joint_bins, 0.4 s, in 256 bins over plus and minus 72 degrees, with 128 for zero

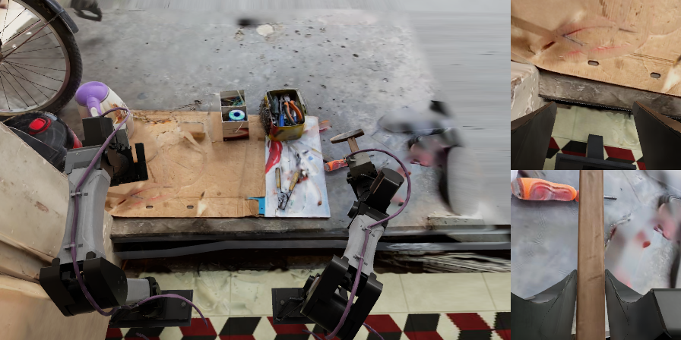R joints -34 71 40 0 -19 -46, 325 -410 147, 86 -18 -48, 10 -86 50, 26. L joints 10 82 81 -61 0 0, 310 288 204, 48 9 -87, 19 -98 0, 76. Camera -105 -46 946, 51 -2 -86, -2 -100 2

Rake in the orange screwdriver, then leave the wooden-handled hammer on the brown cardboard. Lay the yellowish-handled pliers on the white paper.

135 119 124 122 129 132 0 128 128 128 128 128 128 222
